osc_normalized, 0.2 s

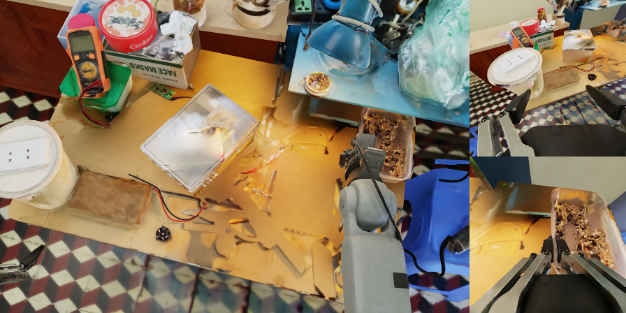R 717 -311 52, 70 -7 -71, 2 -99 12, 8. L 302 343 196, 80 -18 -58, -25 -97 -4, 100. Camera 244 -103 992, 37 9 -93, 24 -97 0

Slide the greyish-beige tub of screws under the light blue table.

[-0.006, 0.003, 0.004, 0.010, -0.028, 0.005, 0.44, 0.000, 0.000, 0.000, 0.000, 0.000, 0.000, -1.00]
